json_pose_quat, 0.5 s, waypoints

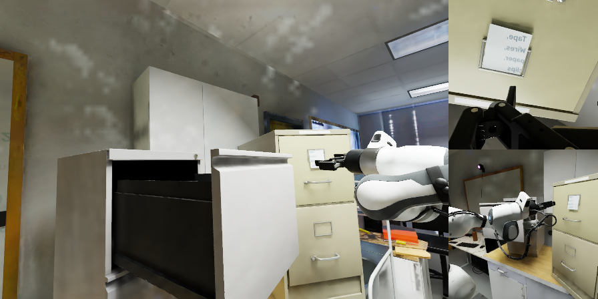R 426 -318 78, 90 -43 8, 43 87 -22, 88. Camera 130 442 73, 75 -66 8, -66 -75 -4
{"arm": {"position": [0.426, -0.318, 0.078], "rotation": [0.694, 0.074, 0.674, -0.240], "gripper": 0.088}}

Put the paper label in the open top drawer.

{"arm": {"position": [0.460, -0.399, 0.064], "rotation": [0.681, 0.187, 0.683, -0.189]}}
